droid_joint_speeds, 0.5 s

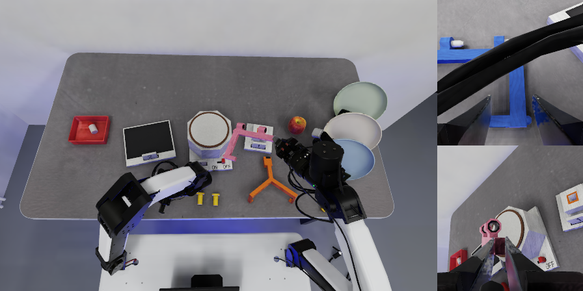R joints 16 55 66 -39 -9 51, 299 -196 310, 79 37 -48, -14 -66 -74, 10. L joints -49 115 70 -77 -37 -136, 236 183 41, 16 71 -68, 97 -24 -2, 39. Camera -1 -6 942, 41 -4 -91, -2 -100 3

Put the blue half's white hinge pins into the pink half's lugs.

[0.00, 0.00, 0.00, 0.00, 0.00, 0.00, 1.00, 0.17, 0.01, -0.25, 0.37, -0.10, 0.18, 0.56]
